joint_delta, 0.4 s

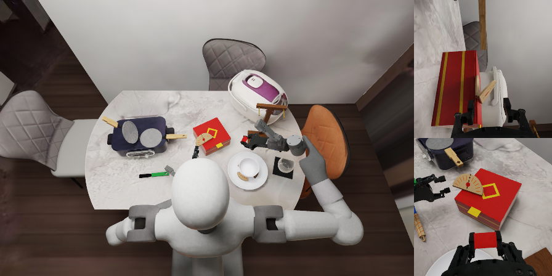R joints 5 78 -5 -112 57 29 45, 416 -195 216, 39 74 -55, 89 -46 0, 30. L joints -2 31 64 -114 -111 -54 -7, 408 55 105, 99 -16 0, 0 0 100, 46. Camera -95 -10 1202, 47 1 -88, 0 -100 -1

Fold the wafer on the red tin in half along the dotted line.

R500500500500500500500488 L477434476551536493549501
